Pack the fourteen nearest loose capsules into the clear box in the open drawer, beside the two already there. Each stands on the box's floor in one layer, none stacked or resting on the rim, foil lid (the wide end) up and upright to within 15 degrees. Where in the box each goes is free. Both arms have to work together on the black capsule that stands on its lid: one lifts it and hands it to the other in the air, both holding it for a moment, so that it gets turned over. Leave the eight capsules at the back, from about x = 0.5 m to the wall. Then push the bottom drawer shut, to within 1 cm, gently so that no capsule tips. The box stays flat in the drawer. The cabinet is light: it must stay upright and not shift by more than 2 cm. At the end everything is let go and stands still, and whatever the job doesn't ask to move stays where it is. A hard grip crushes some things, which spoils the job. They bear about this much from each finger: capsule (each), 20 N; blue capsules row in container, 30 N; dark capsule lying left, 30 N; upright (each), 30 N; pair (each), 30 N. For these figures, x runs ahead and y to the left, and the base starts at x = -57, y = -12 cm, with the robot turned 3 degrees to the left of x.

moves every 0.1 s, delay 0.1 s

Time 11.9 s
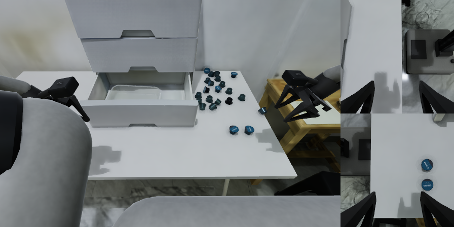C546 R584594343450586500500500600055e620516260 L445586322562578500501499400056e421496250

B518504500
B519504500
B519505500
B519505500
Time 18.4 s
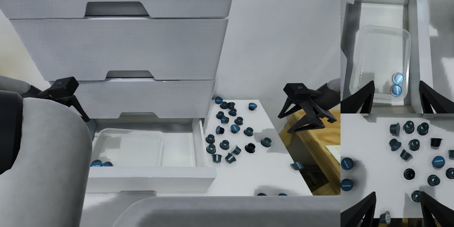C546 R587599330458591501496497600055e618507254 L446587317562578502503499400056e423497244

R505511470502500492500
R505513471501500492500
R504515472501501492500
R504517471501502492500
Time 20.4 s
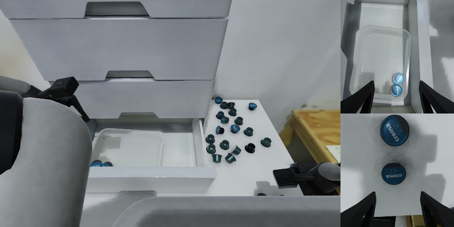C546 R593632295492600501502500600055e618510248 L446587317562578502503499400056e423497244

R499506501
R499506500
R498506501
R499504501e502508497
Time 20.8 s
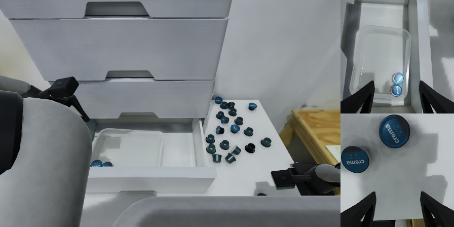C546 R593635294493600500502500600055e619513249 L446587317562578502503499400056e423497244

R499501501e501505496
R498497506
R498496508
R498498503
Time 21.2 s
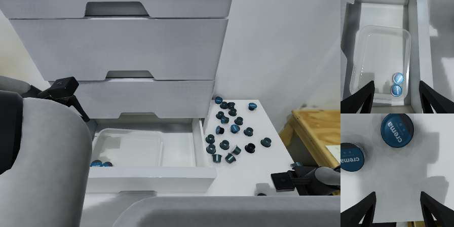C546 R593636293492600500503500600055e620514248 L446587317562578502503499400056e423497244

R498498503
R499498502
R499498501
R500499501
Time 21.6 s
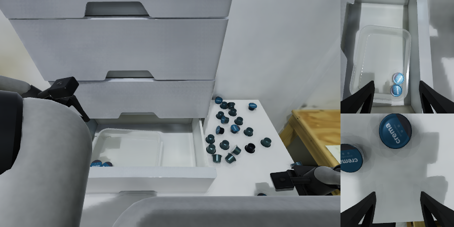C546 R592636294492600501503500600055e619514247 L446587317562578502503499400056e423497244

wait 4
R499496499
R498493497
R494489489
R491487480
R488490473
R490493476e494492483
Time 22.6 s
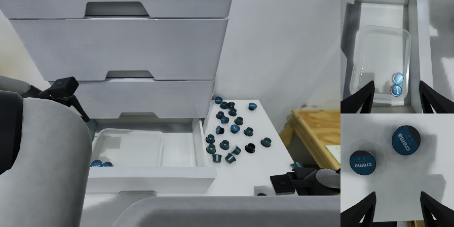C546 R588632288492600500502500600055e618510244 L446587317562578502503499400056e423497244

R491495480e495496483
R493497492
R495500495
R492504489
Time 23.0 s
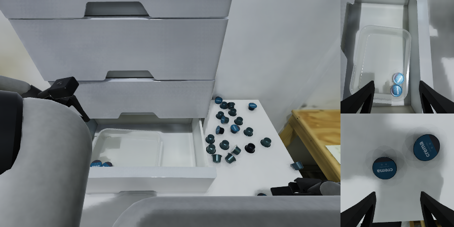C546 R586631282494600501502499600055e616509240 L446587317562578502503499400056e423497244

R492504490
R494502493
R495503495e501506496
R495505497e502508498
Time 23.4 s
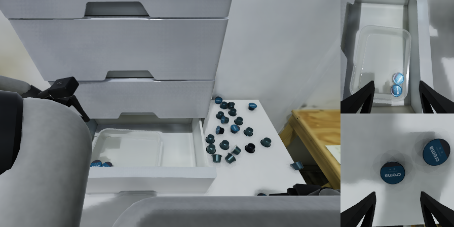C546 R583633278492600500502501600055e617510240 L446587317562578502503499400056e423497244

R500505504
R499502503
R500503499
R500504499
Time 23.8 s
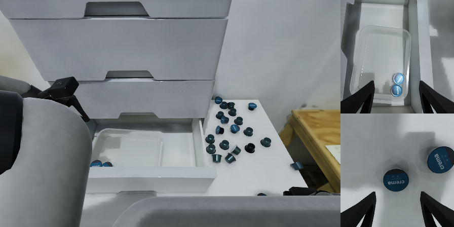C546 R583635279493600501501499600055e617512241 L446587317562578502503499400056e423497244

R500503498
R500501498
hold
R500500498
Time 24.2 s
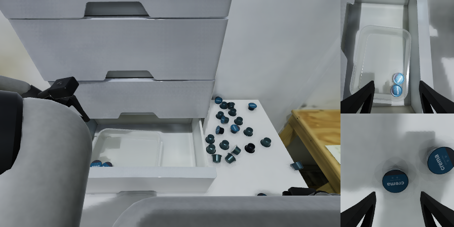C546 R583635279493600501501499600055e617513241 L446587317562578502503499400056e423497244

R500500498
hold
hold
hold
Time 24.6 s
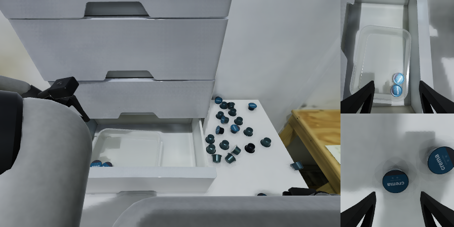C546 R583636279492600501502499600055e618513242 L446587317562578502503499400056e423497244

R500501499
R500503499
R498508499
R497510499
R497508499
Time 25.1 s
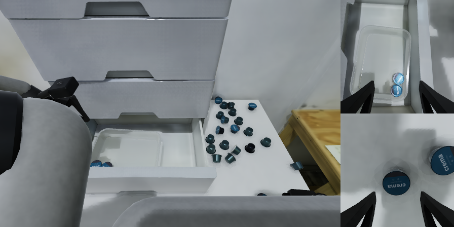C546 R583639278493600501502499600055e618515243 L446587317562578502503499400056e423497244

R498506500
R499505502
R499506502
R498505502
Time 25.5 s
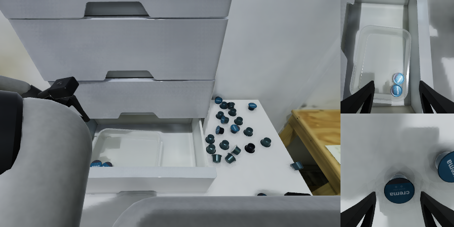C546 R582642278493600500502500600055e619518246 L446587317562578502503499400056e423497244

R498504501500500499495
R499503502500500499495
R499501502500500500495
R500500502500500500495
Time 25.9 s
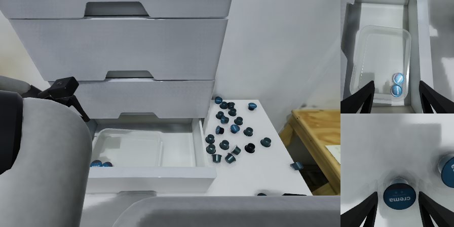C546 R582643277493600500503500600050e620520247 L446587317562578502503499400056e423497244

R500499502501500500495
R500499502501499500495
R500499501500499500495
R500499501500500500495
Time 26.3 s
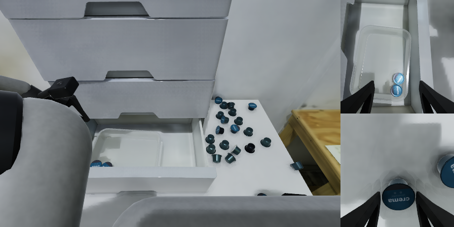C546 R582644278494600500503500600042e620520248 L446587317562578502503499400056e423497244

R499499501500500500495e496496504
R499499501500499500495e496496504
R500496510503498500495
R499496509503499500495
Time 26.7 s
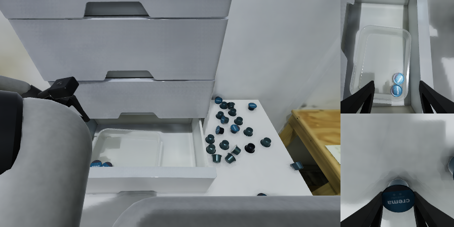C546 R583644279494600501502499600036e619520248 L446587317562578502503499400056e423497244

R500500496499500500495
R501500495499500500495
R501500498499500500508
hold
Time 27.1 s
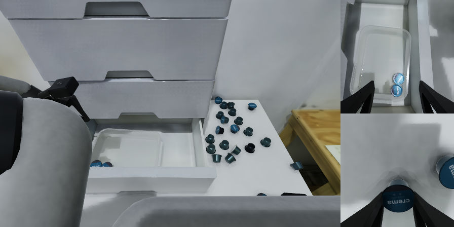C546 R582644278493600501502499600034e619520249 L446587317562578502503499400056e423497244

hold
hold
hold
hold
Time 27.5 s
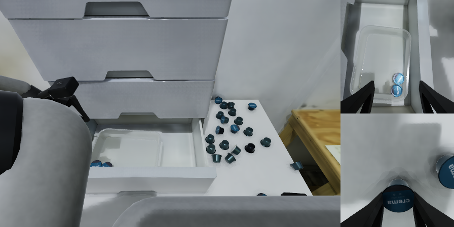C546 R582644278493600501502499600034e619520249 L446587317562578502503499400056e423497244

hold
R501495500
R501491500
R501480499501500501500
R500471499
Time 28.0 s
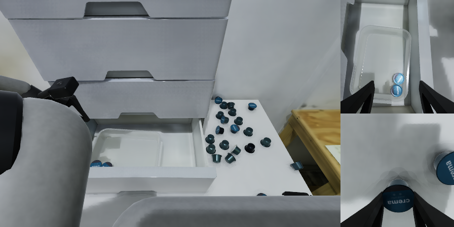C546 R582641278492600501502499600034e618516244 L446587317562578502503499400056e423497244

R502461501501499501500
R503455503502498502500
R496455506503498503500
R490458509503497503500
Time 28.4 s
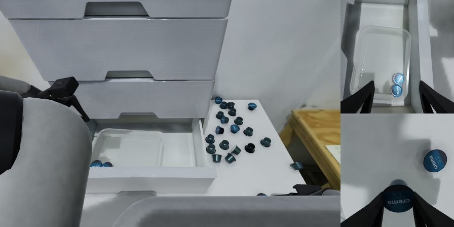C546 R581625279488599502499498600034e613508229 L446587317562578502503499400056e423497244

R477463516504495505500
R471467523505495505500
R469474522504495505500e503505497
R469480519503495505500e506507504
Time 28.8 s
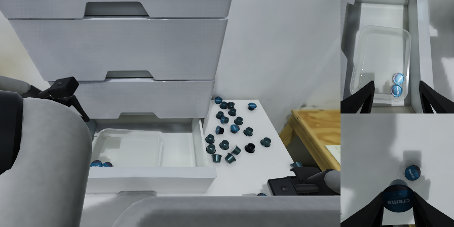C546 R569612286479598506493492599034e610505222 L446587317562578502503499400056e423497244

R471482518503495504500
R483489512502497502500
R481488512502497503500
R475485517503496504500
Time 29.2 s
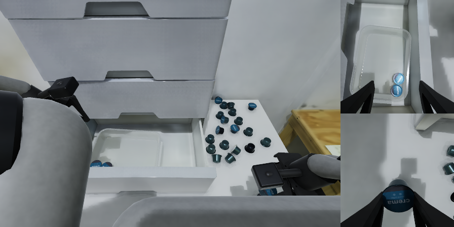C546 R560608289473596506489491599034e612507226 L446587317562578502503499400056e423497244

R470483522505495504500
R479488514503497502500
R478490512502498501500
R473490516502498500500
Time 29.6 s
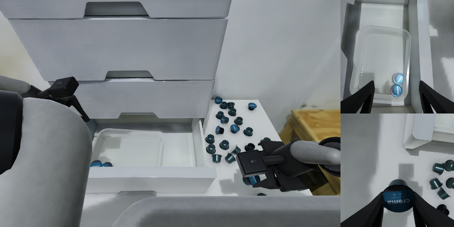C546 R550604295469595508487487598034e614508236 L446587317562578501503499400056e423497244

R466489518502497500500
R477493511
R477496509499499499500
R473497513498501498500e489497552
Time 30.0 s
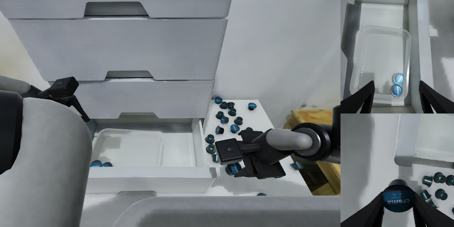C546 R541601301470595509486487598034e613508252 L446587317562578501503499400056e423497244

R462498512498499498500e482498563
R477498509500499497500
R475497510499500497500
R472501512497503496500
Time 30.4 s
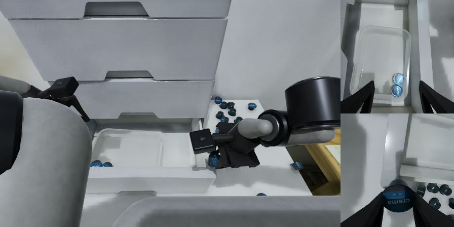C546 R530601304474596506487491599034e607509271 L446587317562578502503499400056e423497244

R463501513497501496500e468507554
R475502504497500497500e475500533
R475499509499500497500
R470498513499502496500
